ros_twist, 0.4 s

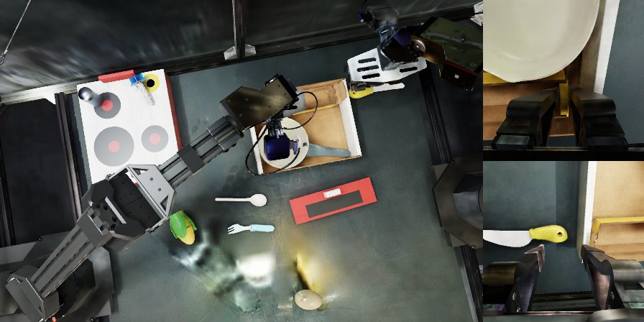R 296 -249 69, 0 8 -100, 0 100 8, 39. L 292 -23 19, 7 7 -100, 0 100 7, 7. Camera 131 54 767, 7 -2 -100, -19 -98 0

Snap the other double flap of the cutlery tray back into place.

right_twist: {linear: {x: 0.000, y: 0.001, z: -0.017}, angular: {x: 0.00, y: 0.00, z: 0.00}}
right_gripper: {position: 0.040}
left_twist: {linear: {x: 0.000, y: 0.000, z: 0.000}, angular: {x: 0.00, y: 0.00, z: 0.00}}
left_gripper: {position: 0.000}
